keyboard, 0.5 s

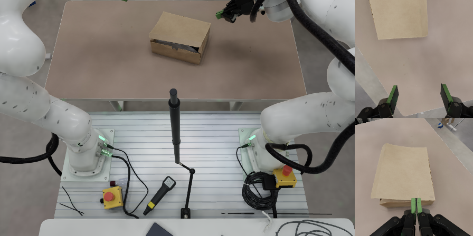R 171 741 755, -72 64 25, 33 0 94, 0. L -190 647 772, 0 100 0, -32 0 -95, 78. Camera 945, -1 93 37, 100 1 0

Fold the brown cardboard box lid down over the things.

esc
